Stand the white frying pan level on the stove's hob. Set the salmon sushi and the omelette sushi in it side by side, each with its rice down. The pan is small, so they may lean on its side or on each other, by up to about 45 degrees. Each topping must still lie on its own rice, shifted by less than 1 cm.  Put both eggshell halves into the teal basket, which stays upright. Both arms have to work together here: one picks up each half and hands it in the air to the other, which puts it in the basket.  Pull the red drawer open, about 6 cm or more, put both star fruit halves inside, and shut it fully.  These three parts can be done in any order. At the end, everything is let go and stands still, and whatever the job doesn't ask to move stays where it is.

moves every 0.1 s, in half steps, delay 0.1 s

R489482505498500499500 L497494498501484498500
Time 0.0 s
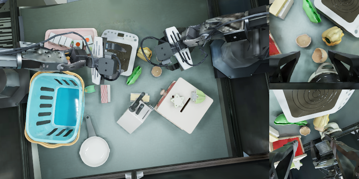C586 R491667287577563513512466593063 L529679291458589484542503409063

R479464510497498498500 L495488497501468498500
R459418514491496492500 L487478498501450498500
R446384516487494487500 L481472499499438497500
R434358501482492483500 L481470497499430497500
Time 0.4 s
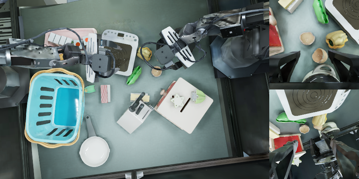C586 R486660288577563511512469594063 L529678290466591476563503423063

R426350489478490483500 L480470494498428496500
R427352473481494485500 L482482488499426494500
R431362466483494486500 L485494487501426496500
R452384460489496488500 L488510485499436497500
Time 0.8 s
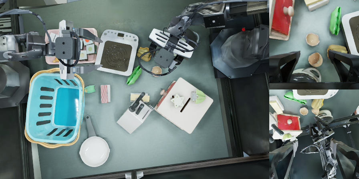C586 R474637286581557508503482598063 L527676289484592464591500460063

R472396455493498488500 L488520482501446498500
R500430457497502491500 L490524483500468500500
R518452466498504492500 L491522482499486502500
R533478483500502493500 L490510486
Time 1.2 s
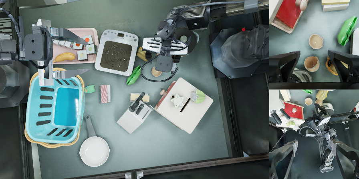C586 R469624280584554507499488599063 L526681287497592461599498486063

R539494492 L491500492
R531494494 L494494494
R521488495 L496494495
R513484492 L496494495
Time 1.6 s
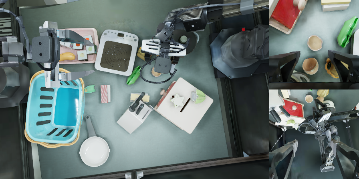C586 R473624279584554507499488599063 L526682286497592461599498486063

R512484493 L496494495
R511484491 L496494495
R510482492 L496494495
R510484492 L496494495
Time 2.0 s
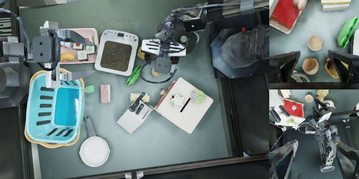C586 R473624279584554508499488599063 L526682286497592461599498486063

R510484492 L496494495
R512484493 L496494495
R510484492 L496494495
R510484492 L496494495
R510484492 L496496495
R510482492 L498496496
R510484492 L497494498
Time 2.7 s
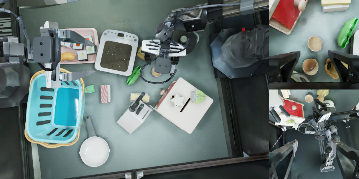C586 R473624279584554508499488599063 L525682286496592461599498487063

R510484492 L497496498
R510482492 L497496498
R510484492 L497496498
R510484492 L497496498
R509482494 L497494498
R510484492 L497496501
R510482492 L496496499
R510484492 L497496501
R510484492 L498496499
R510482492 L497496501
R510484492 L498496499
R510484492 L494510491
R510482492 L492526483
R510484492 L493538478
R510484492 L498542477
R510484492 L503542481
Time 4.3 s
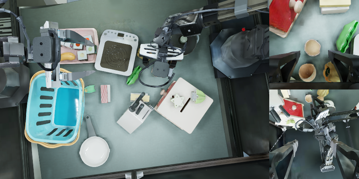C586 R473624279584554508499488599063 L523686283495592461599500487063

R509484494 L504538483
R510484492 L504524491
R510482492 L508514496
R509482494 L507506500
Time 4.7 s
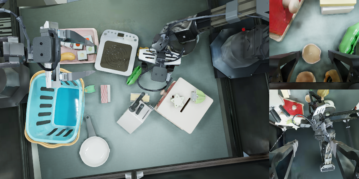C586 R473624279584554507499488599063 L523691281495592461599500487063

R510482492 L508506498
R510484492 L510506499501498498460
R509484494 L507504500501498498460
R511484495 L507504500501500498460
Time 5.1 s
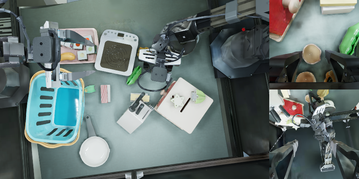C586 R473624279584554508499488599063 L523691281495592461599500487043

R510482492 L509504501501500498463
R510482492 L508504498500500500463
R509484494 L508504498499498497463
R510482492 L510482499
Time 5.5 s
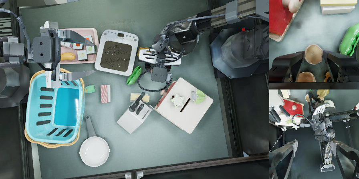C586 R473624279584554508499488599063 L523691281495592461599501488037

R510484492 L509462501
R510484492 L486416500506500516490
R510484492 L463384502513500535490
R510484492 L435360497520496557490
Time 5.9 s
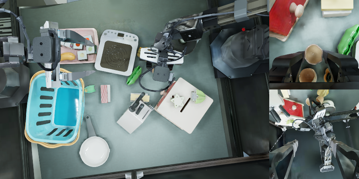C586 R473624279584554508499488599063 L523683281492592463599504488037

R511482495 L414354495524496569490
R510482492 L397350496527496578490
R510484492 L391348497528496584465
R511482495 L395352495526496580465
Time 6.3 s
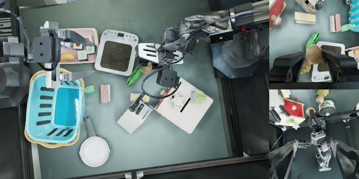C586 R473624279584553507499488599063 L508660280457587475590544496035

R509484494 L399354497524496576465
R509484494 L413370497520498564490
R509486494 L426384499516500552490
R509484494 L446410498510500536490
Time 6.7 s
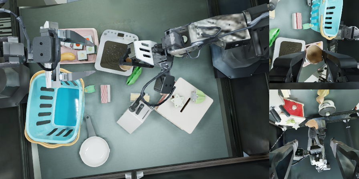C586 R473624279584553507499489599063 L492639279426565485565576507035

R509482494 L462432499505498525490
R509486494 L477460502503500514490
R509484494 L487476501500500507490
R509486494 L492486502
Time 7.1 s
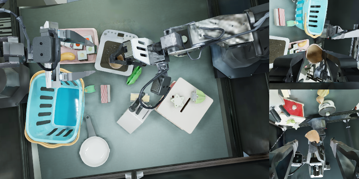C586 R473624279584553507499489599063 L487629279418556486555583511035

R509486494 L492490502
R509484494 L493490500
R509486494 L493490503
R509482494 L493490503
